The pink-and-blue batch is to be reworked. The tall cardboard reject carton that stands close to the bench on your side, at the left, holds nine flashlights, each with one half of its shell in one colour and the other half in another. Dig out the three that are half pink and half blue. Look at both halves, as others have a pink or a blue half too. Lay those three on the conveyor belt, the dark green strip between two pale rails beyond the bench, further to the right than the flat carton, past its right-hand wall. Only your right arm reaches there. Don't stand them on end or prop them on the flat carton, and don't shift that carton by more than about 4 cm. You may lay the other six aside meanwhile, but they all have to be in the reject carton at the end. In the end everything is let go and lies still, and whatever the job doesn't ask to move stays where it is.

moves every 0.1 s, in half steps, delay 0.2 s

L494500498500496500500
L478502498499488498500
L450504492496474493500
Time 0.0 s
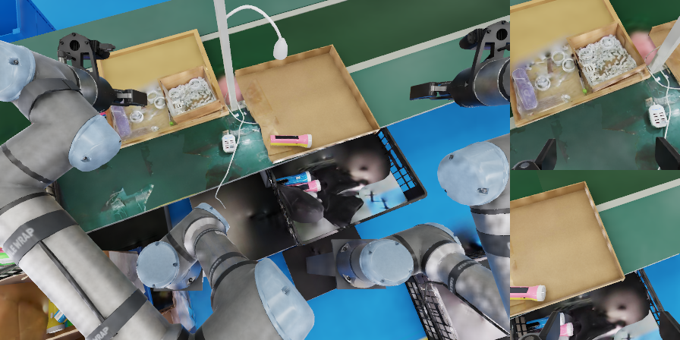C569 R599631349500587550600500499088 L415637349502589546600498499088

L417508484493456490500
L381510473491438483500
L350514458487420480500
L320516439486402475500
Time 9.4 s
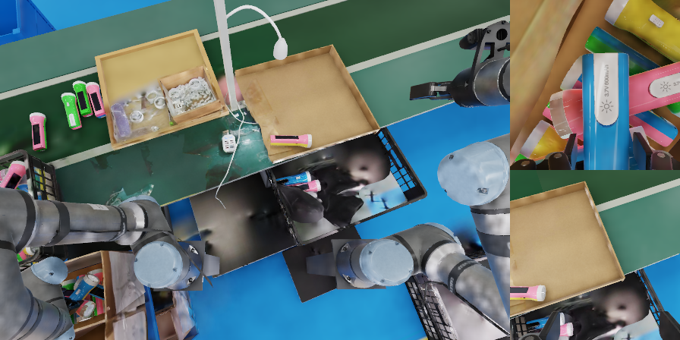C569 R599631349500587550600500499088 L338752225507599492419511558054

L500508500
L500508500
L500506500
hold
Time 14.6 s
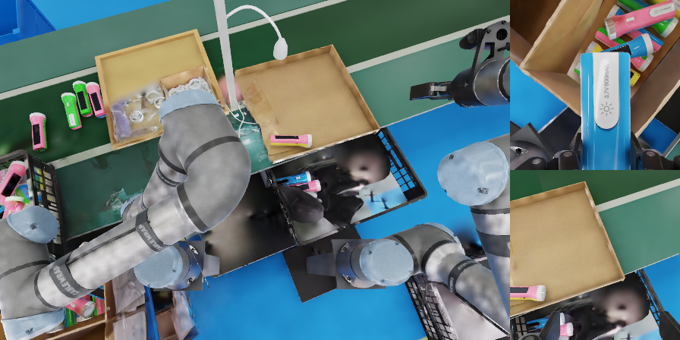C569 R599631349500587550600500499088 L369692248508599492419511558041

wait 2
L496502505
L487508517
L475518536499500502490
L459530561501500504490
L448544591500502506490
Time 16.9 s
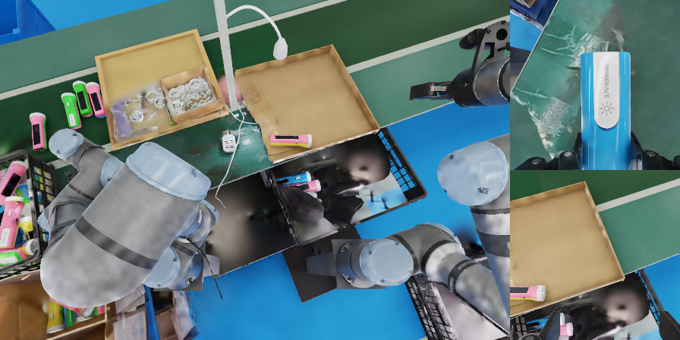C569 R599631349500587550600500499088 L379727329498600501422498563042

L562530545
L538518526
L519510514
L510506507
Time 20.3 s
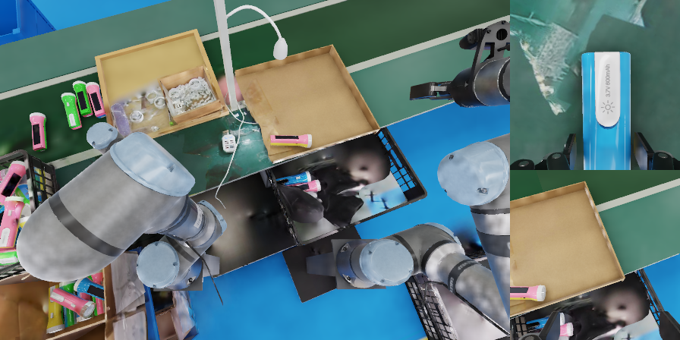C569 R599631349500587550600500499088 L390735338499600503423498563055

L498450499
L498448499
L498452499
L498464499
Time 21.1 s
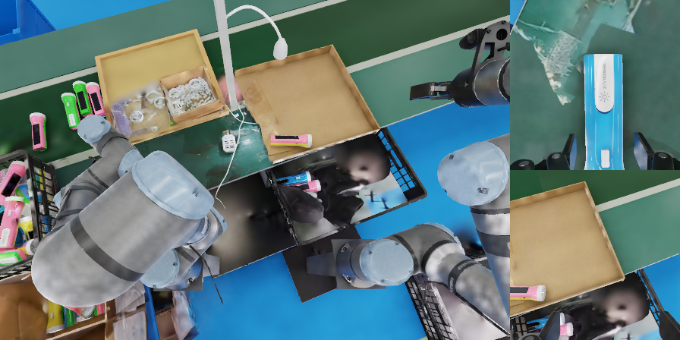C569 R599631349500587550600500499088 L390726338499600503423498563055

hold
hold
hold
hold
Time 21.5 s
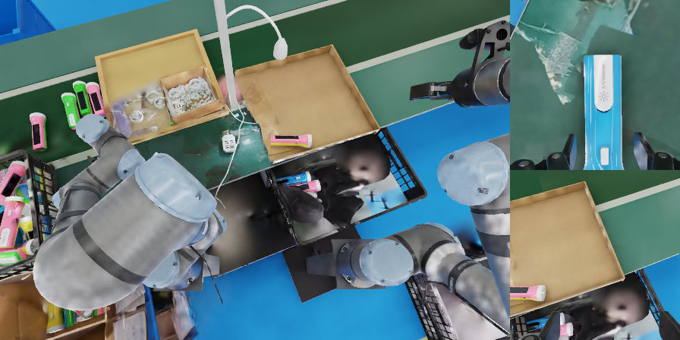C569 R599631349500587550600500499088 L390725338499600503423498563055

hold
L495502496500496500500
L476498483500486500500
L449494460498470499500
L418486430494452498500
L391480395492432498500
L370472360490412497500
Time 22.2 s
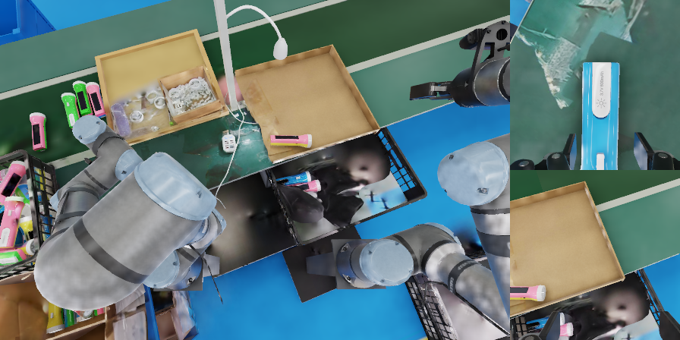C569 R599631349500587550600500499088 L386724335499600503418498557055

L358464325488396497500
L358460294487382494500
L395468332489406495500
L407466312489398495500
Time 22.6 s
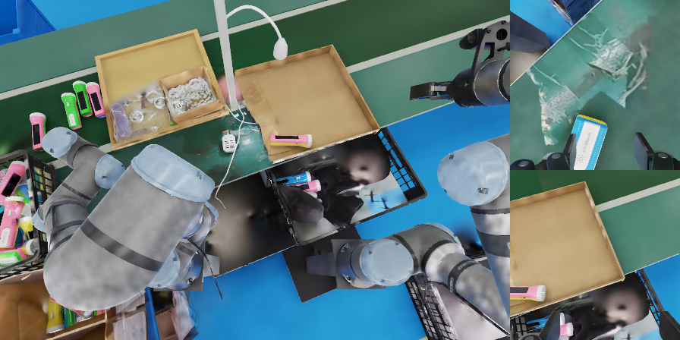C569 R599631349500587550600500499088 L370721318500600498403501523055

L425462294487392494500
L437458267487378494500
L457454250486368492500
L477464303490398493500
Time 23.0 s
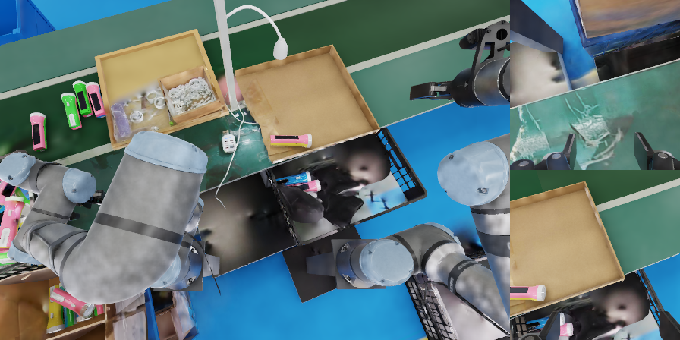C569 R599631349500587550600500499088 L359717294504600494402503479055

L496464307490398493500
L515464315490400493500
L529462315490396491500
L542462323490398491500
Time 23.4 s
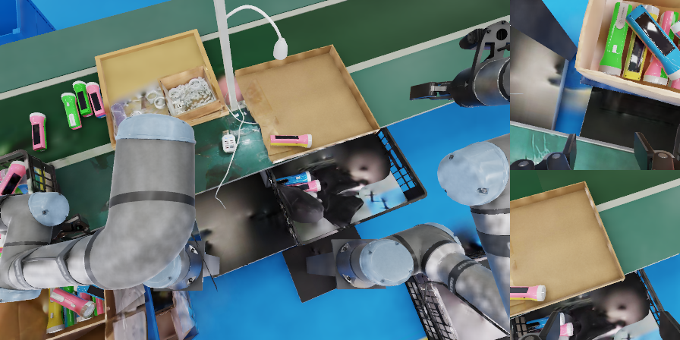C569 R599631349500587550600500499088 L356712269510599493422504437055

L548466343492408491500
L547472374494424492500
L539480409495444494500
L527486443497464497500
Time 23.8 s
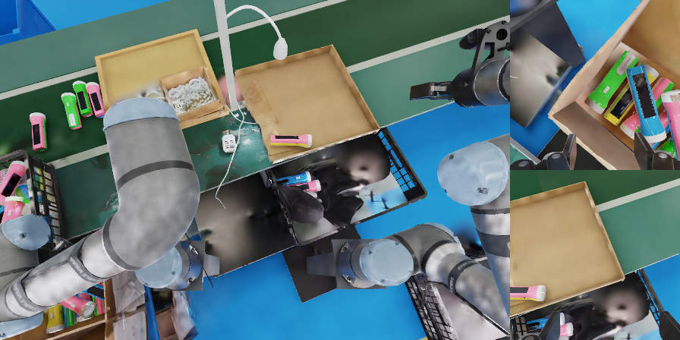C569 R599631349500587550600500499088 L360708248517598495454503411055

L516492467497478497500
L509496484498488499500
L505498491
L503498497
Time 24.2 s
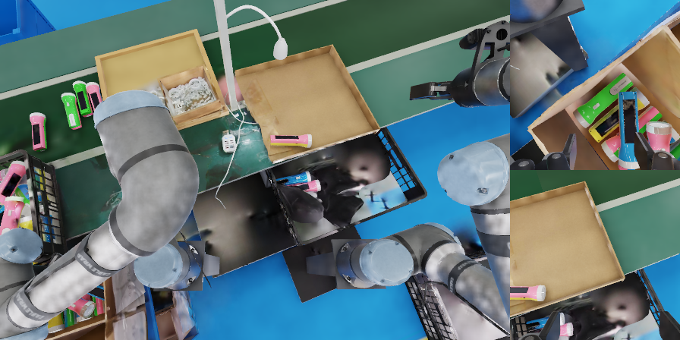C569 R599631349500587550600500499088 L363706242519598496468503405055

hold
hold
hold
hold
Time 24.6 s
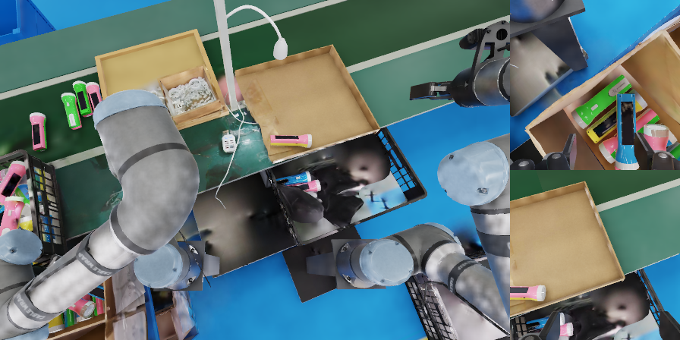C569 R599631349500587550600500499088 L363706241518598496469502405055

L497508497
L486526490
L471552479
L455584468499500502500
L443616460
L440644457499502504500
L442664458
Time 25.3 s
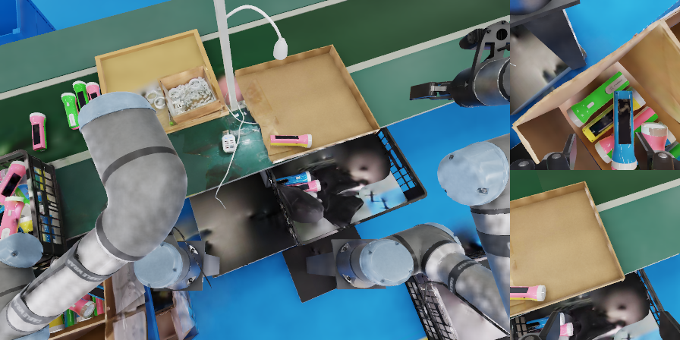C569 R599631349500587550600500499088 L358715238518598496469502405055

L451674463498500506500
L463676468
L475668478498500506500
L487650486
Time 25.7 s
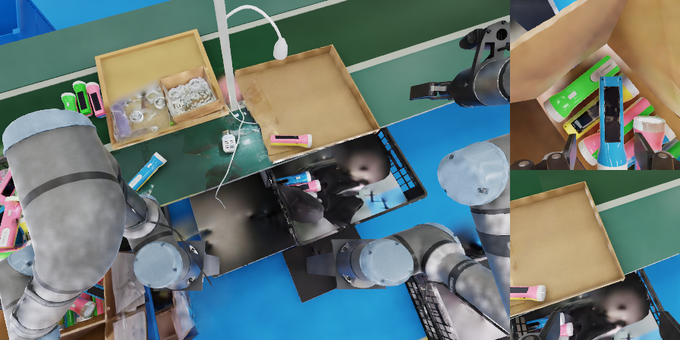C569 R599631349500587550600500499088 L352732233516599496469501405055

L496626493
L501592496
L502560499
L502536501
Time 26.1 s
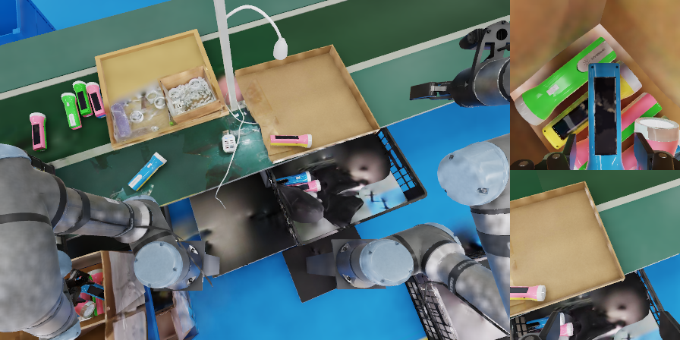C569 R599631349500587550600500499088 L351749231515599495469500405056

L502518501
L500510500
L500506500
hold
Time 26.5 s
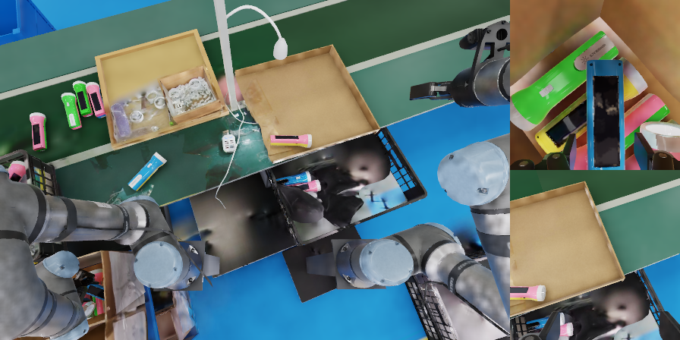C569 R599631349500587550600500499088 L351753231514599495469500405056

hold
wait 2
L500508500499500502494
L500514500499500502494
L502520501499500502494
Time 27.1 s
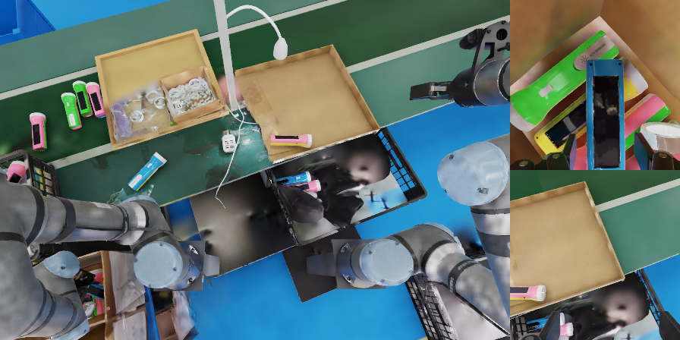C569 R599631349500587550600500499088 L351754231514599495469500405056

L502522501
L502522501
L500522500
L500520500
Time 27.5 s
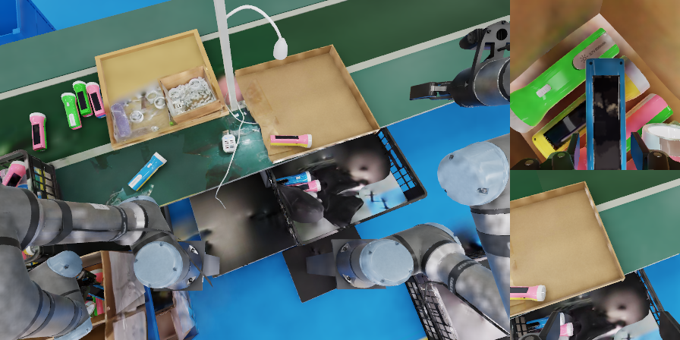C569 R599631349500587550600500499088 L351756231514599495469499405050

L500518500
L500516500
L500514500
L500514500
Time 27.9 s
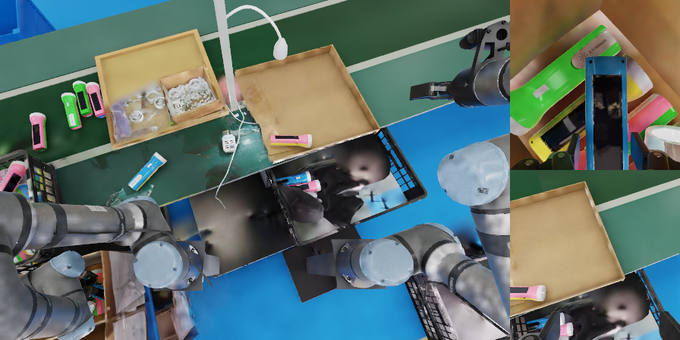C569 R599631349500587550600500499088 L351758231513599495469499405050

L500512500
L502510501
L502510501
L502508501
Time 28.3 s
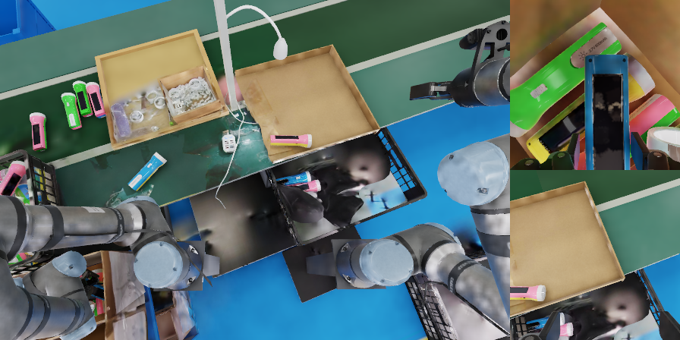C569 R599631349500587550600500499088 L351760231513599495469499405050

L501508498
L501508498
L501508498
L500508500
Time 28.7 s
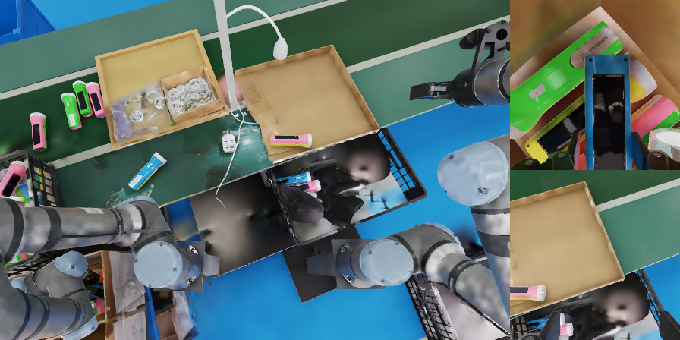C569 R599631349500587550600500499088 L351761231513599495469499405050

L500508500
L500508500
L500508500
L500508500
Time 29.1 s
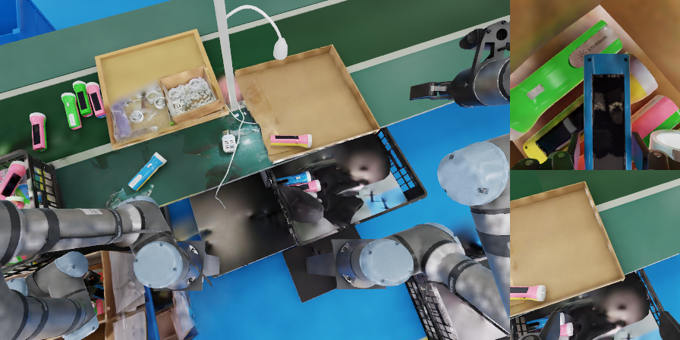C569 R599631349500587550600500499088 L351762231513599495469499405050

L500506500
hold
hold
hold
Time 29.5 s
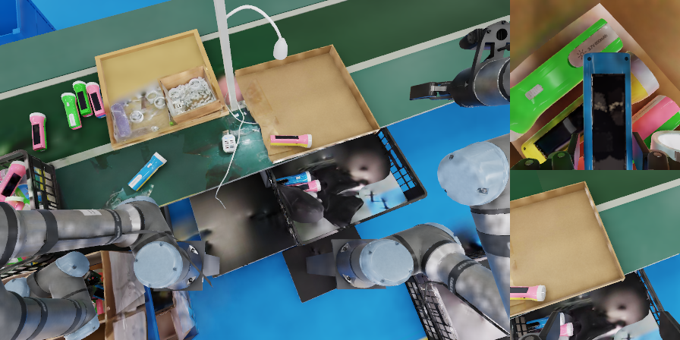C569 R599631349500587550600500499088 L351763231513599495469499405050

hold
hold
L500500500500498500460
L500500500500498500460
L500500500500498500460
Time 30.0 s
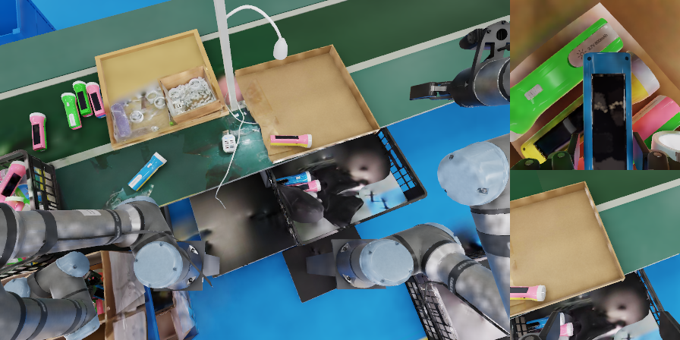C569 R599631349500587550600500499088 L351763231513599495469499405050

hold
L500500500500500500460
L500500500500500500460
L500500500500500500460
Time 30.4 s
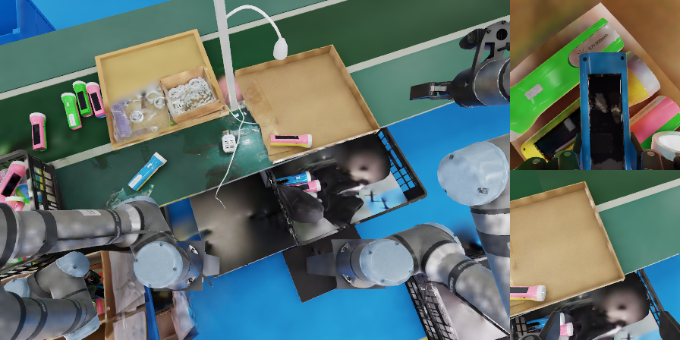C569 R599631349500587550600500499088 L351763231513599495470499405042

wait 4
L500488500
L500476500
L500464500
L500454500
L498460499
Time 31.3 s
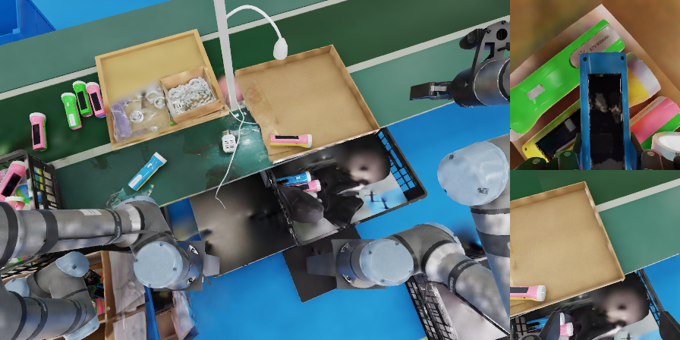C569 R599631349500587550600500499088 L352762231514599495470499405042

L498470499
L498482499
L498490499
L498494499
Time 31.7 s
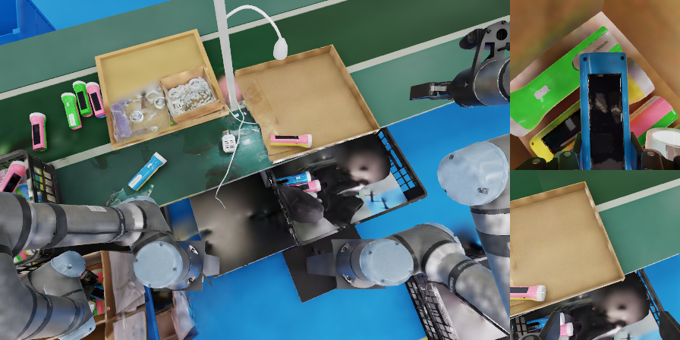C569 R599631349500587550600500499088 L352758231514599495470499405042

L498496499
hold
hold
hold
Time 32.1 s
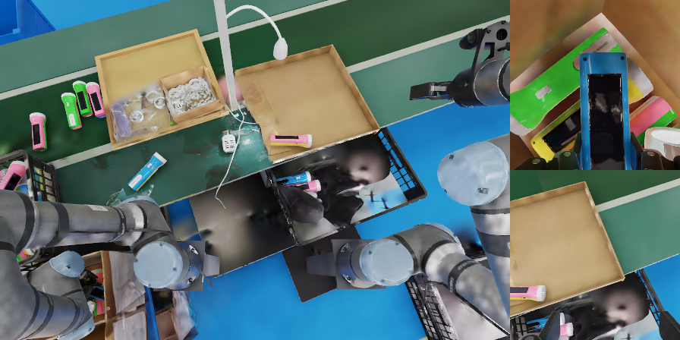C569 R599631349500587550600500499088 L352757231514599495470499405042

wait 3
L498496499
L496480499
L492456498
L490428497
L492398498
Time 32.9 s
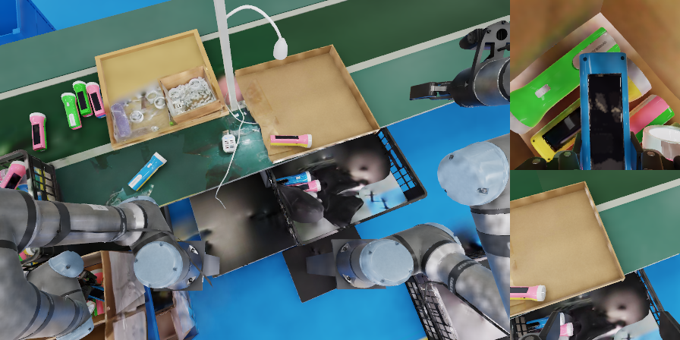C569 R599631349500587550600500499088 L351755231513599495470499405042

L495370503
L504346507
L516328517
L530316526
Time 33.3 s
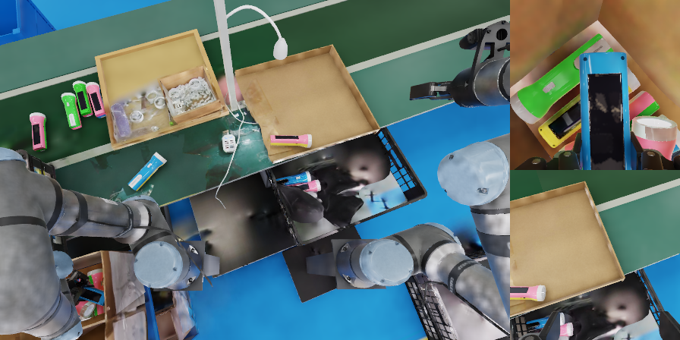C569 R599631349500587550600500499088 L350743231513599495470499405042

L544314536
L556318544
L565332548
L569352549
